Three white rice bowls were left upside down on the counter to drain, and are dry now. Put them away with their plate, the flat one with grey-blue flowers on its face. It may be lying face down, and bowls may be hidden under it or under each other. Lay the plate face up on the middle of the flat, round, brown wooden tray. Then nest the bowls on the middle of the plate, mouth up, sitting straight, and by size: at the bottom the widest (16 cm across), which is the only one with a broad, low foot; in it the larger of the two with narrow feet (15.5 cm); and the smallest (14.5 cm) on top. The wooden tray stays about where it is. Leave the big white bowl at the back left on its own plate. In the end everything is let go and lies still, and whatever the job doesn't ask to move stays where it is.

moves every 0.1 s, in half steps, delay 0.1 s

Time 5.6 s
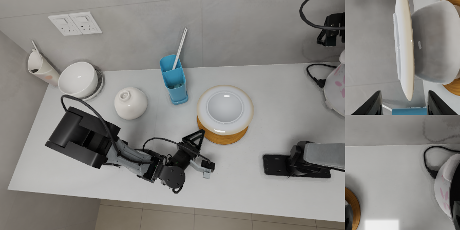C565 R593604341501588548600501494098 L502651296565512576492599492044

hold
hold
hold
L517506515
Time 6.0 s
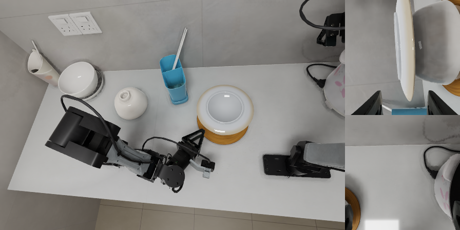C565 R593604341501588548600501494098 L502651297565512575493599491044

L532508530
L536506532
L542494523498504494500
L543486513495506492500
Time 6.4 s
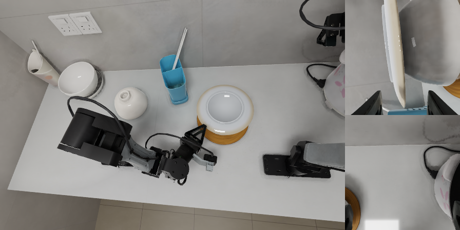C565 R593604341501588548600501494098 L504655302562513577489599492044

L539490511497506492500
L533492510498506494500
L524494502500506496500
L522490502500504496500
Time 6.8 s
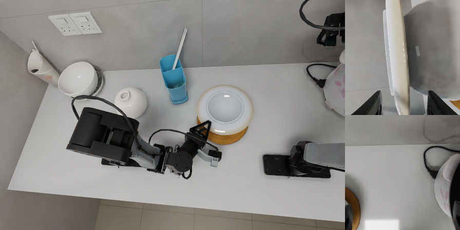C565 R593604341501588548600501494098 L508655305563513576490599491044

L522490502500504494500
L523492508
L521494507
L520492505
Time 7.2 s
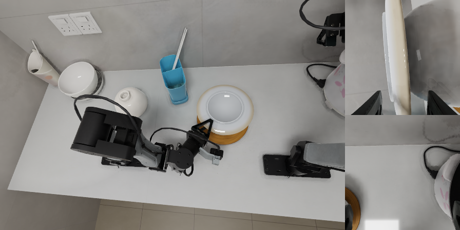C565 R593604341501588548600501494098 L509655307564513576490599491044

L520490501
L516490501
L512492499
L510492497
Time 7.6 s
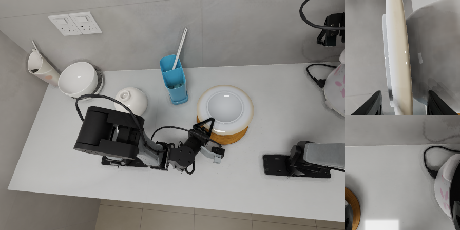C565 R593604341501588548600501494098 L511655307564513575491599491044

L510492497
L510492497
L510492497
L510492497
L510492497
L508494497
L504498498
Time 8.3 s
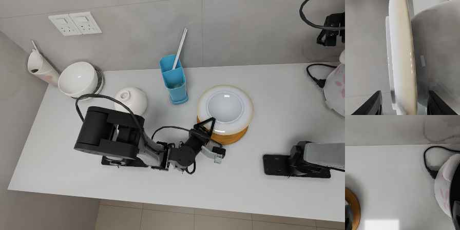C565 R593604341501588548600501494098 L512654307565512575492599491044

hold
hold
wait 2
L502498500500500500460
L502496500500500500460
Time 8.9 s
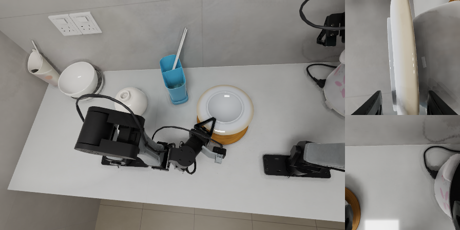C565 R593604341501588548600501494098 L512654307565512575492599491033

L502486500500500500479
L492516499502504522492
L492516497502506526494
L494508498502504526494
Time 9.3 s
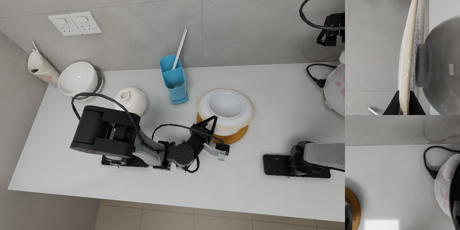C565 R593604341501588548600501494098 L513647308564506577503599490007

L496500500502504522494
L498494504499502518494
L498496504499502512494
L498500504499500508494
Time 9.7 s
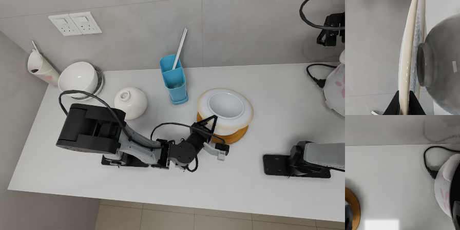C565 R593604341501588548600501494098 L513645308565510575495599491007

hold
hold
hold
hold
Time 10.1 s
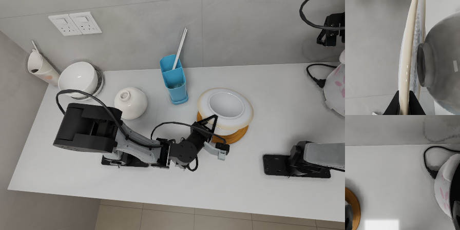C565 R593604341501588548600501494098 L514645308565511575494599491007

hold
hold
hold
hold
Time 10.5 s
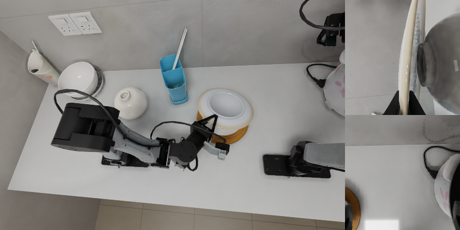C565 R593604341501588548600501494098 L513645308565512575493599490007

hold
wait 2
R500500500500500500495 L498488500
R500500500500500500495 L498474500502500500494
L500444500500498494494
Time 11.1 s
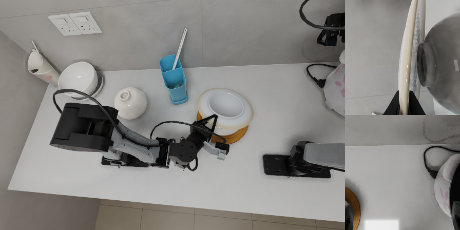C565 R593604341501588548600501494095 L513645308565513575492599490007

L504418502499498484494
L508392501498496474494
L512394501498496468494
L514376503495494462494
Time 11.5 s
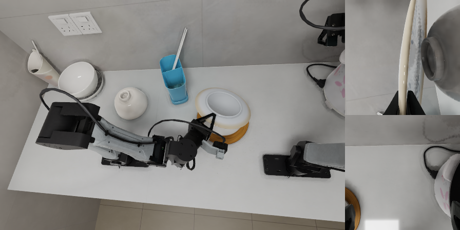C565 R593604341501588548600501494094 L512641308564516575486599490007

L514358505493492456494
L511342507493492452494
L513344513483486451494
L511358519475480456494
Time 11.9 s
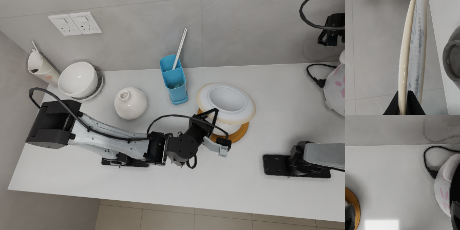C565 R593604341501588548600501494094 L513630308565515575491599489007

L510378527467474462494
L504394530464470466494
L498406532462468469494
L494414530460466469494
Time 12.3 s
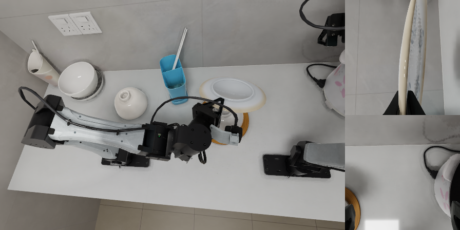C565 R593604341501588548600501494094 L516618311560522577499596473007

L492422531460464471494
L494434528458464473494
L490440525456464475494
L485444521454464473494
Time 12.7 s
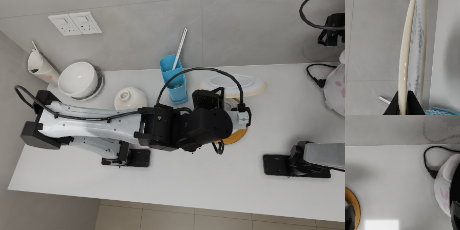C565 R593604341501588548600501494094 L516610314549536579509589454007

L475448520454462473494
L469452518456462475494
L461458519458460477494
L455464519458460477494
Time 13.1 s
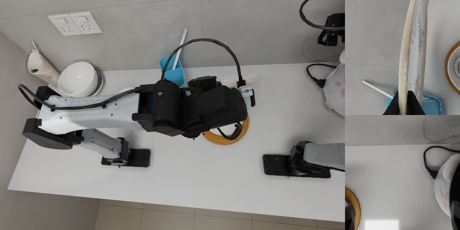C565 R593604341501588548600501494094 L513605316538554575521574436007

L447470520460458477494
L443474518462458477494
L441478516464458476494
L445482514466458474494
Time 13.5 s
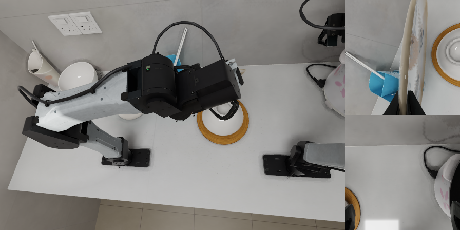C565 R593604341501588548600501494094 L503604318527570566537556426007

L448486508468458472494
L450484504470460468494
L456480497469460462494
L459478491471462458494
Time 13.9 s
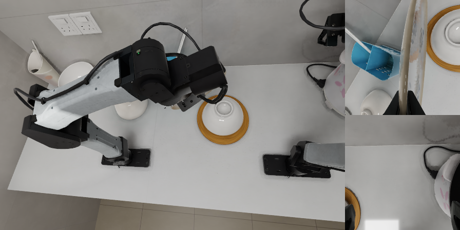C565 R593604341501588548600501494094 L493608318516582555554539426007

L465484484471462458494
L473494480471464460494
L478498477471464458494
L482498477473462456494
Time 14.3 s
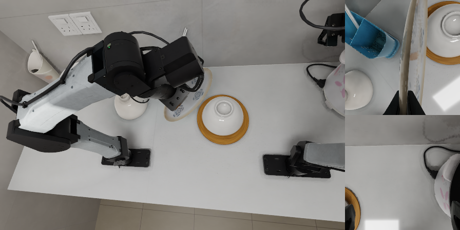C565 R593604341501588548600501494094 L485609315518589543572517433007

R476508496494504502500 L486494477475462454494
R449518492488506505500 L492490478477462452494
R427528485482510507500 L503490484479466451494
R422536475478516508500 L511488489483468453494
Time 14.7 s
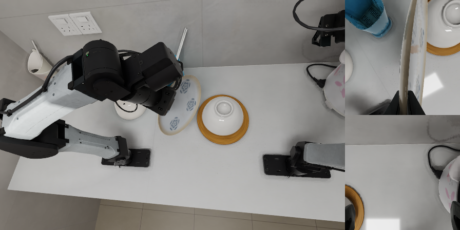C565 R588605341500588547600503496094 L477612309522592532585498447007

R428538471476522508500 L520486493487472455494
R432538469476526506500 L524484494489474455494
R434536469476526504500 L524484494489474455494
R434540469476528504500 L524484494489474453494
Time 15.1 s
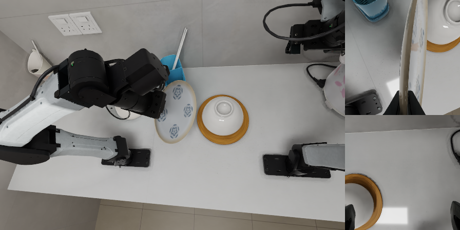C565 R573609339497592538600507493094 L473615306527593525591484461007

R434542469476528502500 L524484496489474453494
R436542468476528502500 L524484496489474453494
R436540470478528502500 L526484498489474453494
R436540470478530500500 L526484498491474455494
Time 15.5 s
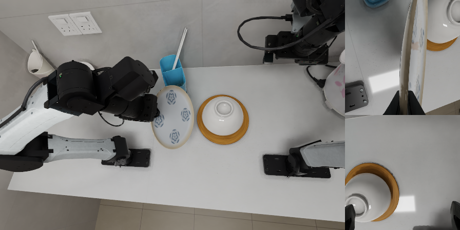C565 R559615335496596529599509486094 L469618303534592521593471477007

R436540468478530500500 L526486500491474455494
R436540468478530498500 L524486500491474455494
R438540468478532498500 L524488502491474455494
R437540466478532496500 L526488504491474455494
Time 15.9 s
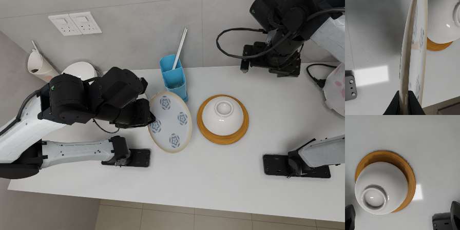C565 R546621331495598519597509476094 L464623300539590519592462493007

R435538466480532497500 L528486506491474455494
R433536467480532497500 L535480510495482460494
R433532465482532499500 L541472511502490468494
R438528468484530499500 L545466515506496472494
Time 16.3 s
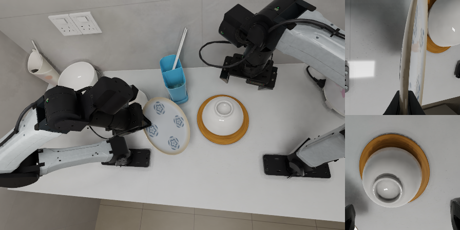C565 R534628327498600510594505465094 L460627298543588518589455509007

R452518475488526501500 L547466517508500475494
R469520484492520501500 L543472515507502479494
R481524489494516500500 L543476513507504481494
R487530491494510498500 L539478513507504481494
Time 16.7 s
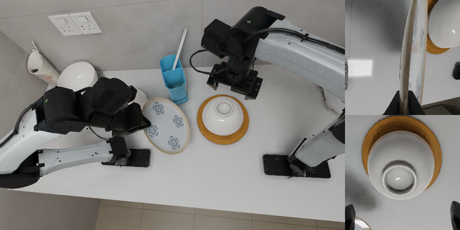C565 R526632323498600504589504455094 L460627298543588518588454511007

R493536488494508496500 L537480511507504483494
R495532490494506494500 L537478511507504483494
R495528490496504494500 L535476512507504483494
R495524490496504494500 L535478512507504483494
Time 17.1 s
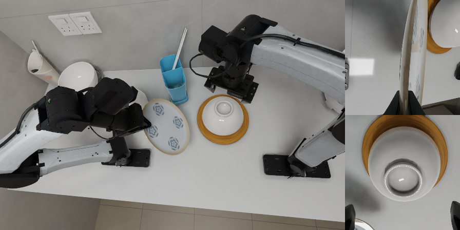C565 R524636323497600503588504452094 L460628298542589517589456512007

R497526490494502494500 L533480512507504483494
R499526490494502494500 L533480512507504485494
R501524490494502494500 L533480512507504485494
R503516490496502494500 L535478512507502483494
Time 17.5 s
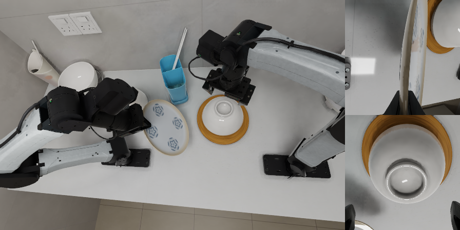C565 R523639323497600503587504452094 L460629298541590516589457512007

R503510492496502494500 L535476512509504481494
R505508492496502494500 L537476511509504481494
R507508489496500494500 L537474511509504481494
R507508489495500492500 L537474511509504481494
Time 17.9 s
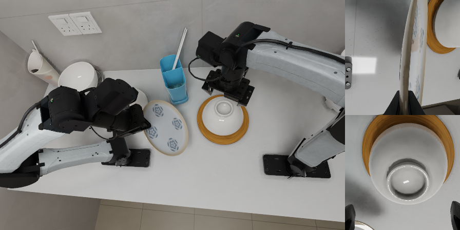C565 R522640323496600503587504451094 L460629297540590516590458513007

R507508489495500492500 L537472513509504481494
R507508489495500492500 L537472513509504481494
R509508491495500492500 L537472513509504481494
R509508491495500492500 L537474511509504481494
R509508491495500492500 L537474511509504481494
R509508491495500492500 L537474513509504481494
R509508491495500492500 L537474513509504481494
R509506491496500494500 L537474513509504481494
R509504491496500494500 L537474511509504481494
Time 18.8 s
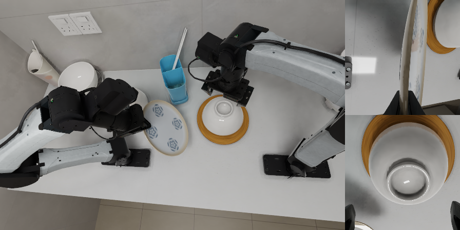C565 R522640323497600502587504451094 L460629297540590516590458513007

R510502493 L537474511509504481494
R508502493 L535474512509504481494
R508502493 L533476512507502483494
R506502494 L531476512507502483494
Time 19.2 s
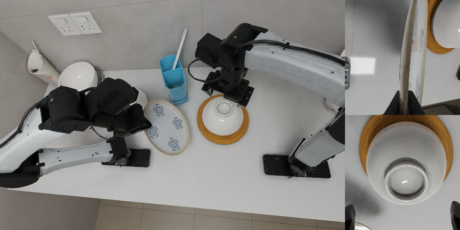C565 R522640322498600501587503451094 L460629298541590516589457513007

R508502495 L531476512507504483494
R508502495 L531476512507504483494
R508500495 L531476510509504483494
R508502495 L531476512509504483494
R508502495 L531476512509502483494
R506502496 L531476512507502483494
R506502496 L531476512507502483494
R506500496 L531476512507502483494
R506500496 L531476512509504483494
R508500495 L531476512509502483494
R506500496 L529476512507502485494
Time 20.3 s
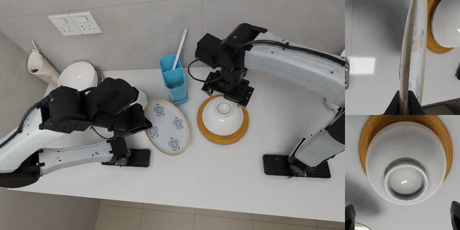C565 R522641322498600501587502451094 L461629298542589516589456512007

R506500496 L525478510507502485494
R506500496 L523480508507502487494
R506500496 L525478508507502485494
R506500496 L523478508507502485494
R506500496 L523478508507502485494
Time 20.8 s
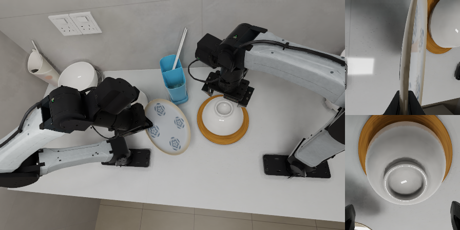C565 R522641322498600501587502451094 L461629298542589516589456512007

R504500498 L523478508507502485494
L523478508507502485494
L523478508507502485494
L521480509505502488494
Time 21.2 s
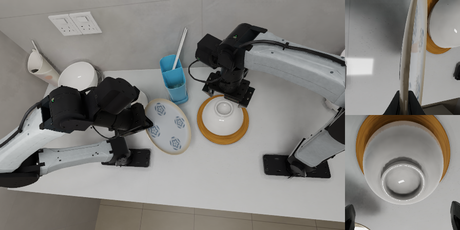C565 R523641322499600500587501451094 L462628298543589517588455512007

L516484505505502490494
L510488503504502494494
L506490502
L504492502
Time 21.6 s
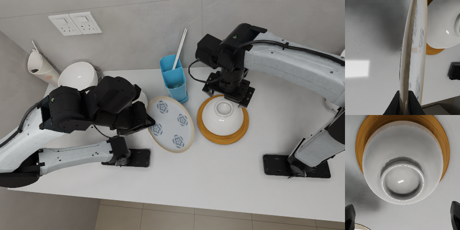C565 R523641321499600500587501451094 L464627299546587518587452511007

L504492502
R500512500502484498500 L502494502499494490494
R498524498502468498500 L500498500497488484494
R498536498502454498500 L492518499491476481494
R494536502502450500500 L482536497485470481494
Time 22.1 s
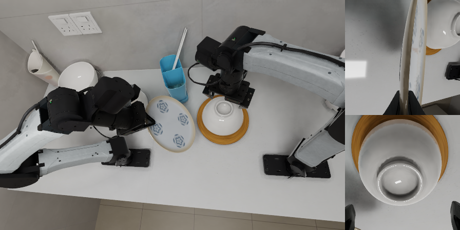C565 R523643320501600499590499457094 L464627299549585519585448512007

R491524509504458502500 L484538499483472489494
R489526511506466502500 L494522502487480493494
R491528511506472502500 L504508502492490497494
R495530508504478502500 L506504502496494496494
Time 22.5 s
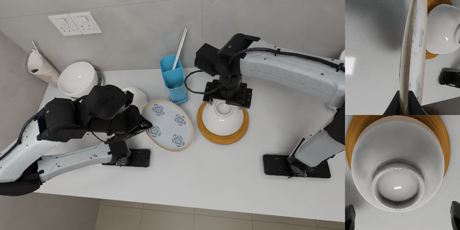C565 R523647320502600498597498474094 L460631298552583520579444524007

R493526511504482502500 L506504504498496496494
R493518511506486504500 L506504504
R493516511506490504500 L506504504
R493516509504492504500 L504504504
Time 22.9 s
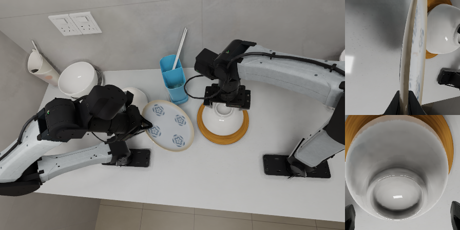C565 R523651320503600498598497480094 L461631298552583520579444525007

R493516511504494504500 L504504504
R493516509504496504500 L504504504
R495516508504496504500 L504504504
R495512508504496502500 L504504504
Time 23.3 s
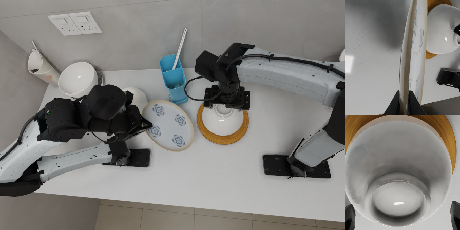C565 R523653320502600499598497482094 L461631298552583520579444526007

R495506508504496504500 L504502502
R495504508504496504500 L504500502
R495502508504496502500
R496502506
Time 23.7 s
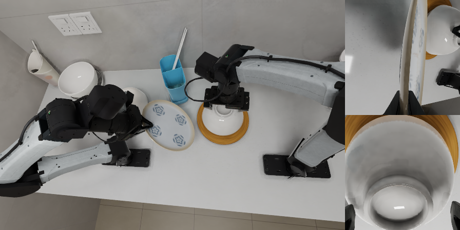C565 R523654320502600499598498482094 L461631298552583520578444527007

R496502506
R496500506
R494500506
R494502506
R496500506
R496500506
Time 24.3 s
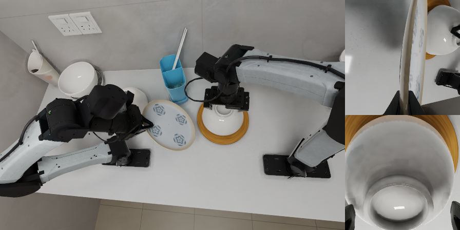C565 R523654320502600499598498482094 L461631299553582520578443527007

R497500508
R497500508
R497500508504496502460
R497500508504496502460
R497500508504496502460
R498500506502496502460
